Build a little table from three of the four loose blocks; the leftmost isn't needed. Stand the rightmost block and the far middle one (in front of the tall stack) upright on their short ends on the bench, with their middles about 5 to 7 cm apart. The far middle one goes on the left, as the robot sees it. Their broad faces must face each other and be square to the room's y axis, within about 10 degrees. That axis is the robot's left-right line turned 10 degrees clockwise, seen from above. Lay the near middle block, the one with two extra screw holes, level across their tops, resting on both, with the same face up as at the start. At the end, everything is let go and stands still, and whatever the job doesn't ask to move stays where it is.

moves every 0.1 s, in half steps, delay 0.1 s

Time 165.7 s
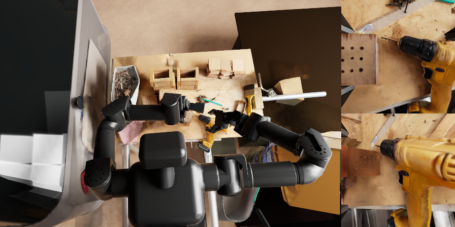C572 R543786329437577513481501402088e621694267 L514794340521598496481500402068e432734318

hold
L500502500500500502522
L500500500500500502522
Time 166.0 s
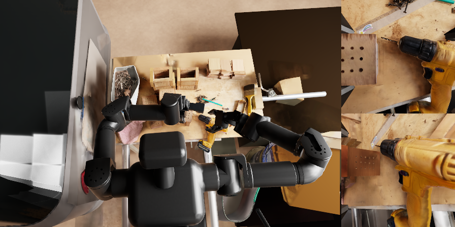C572 R543786329437577513481501402088e621694267 L515794340521598496481500402068e432734318

L496486500500500500519
L498470500500500500506
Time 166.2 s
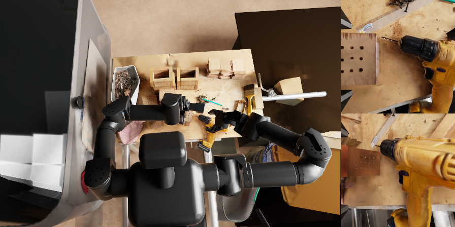C572 R543786329437577513481501402088e621694267 L514794340521598496481500402085e432733318

L488436501
L480408501
